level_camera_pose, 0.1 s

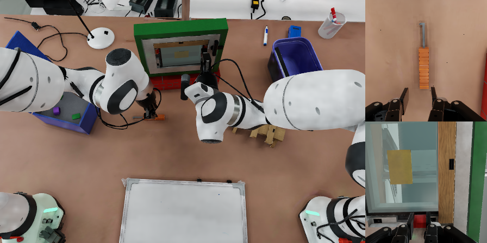R 86 694 562, -4 0 100, 0 -100 0, 22. L -107 840 390, 17 98 0, 0 0 100, 38. Camera 927, 1 93 38, 100 -1 0
R521673391496500600500400500022 L473710347517598500500500600038

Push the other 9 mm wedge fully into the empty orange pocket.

R521674392496501600500400501000
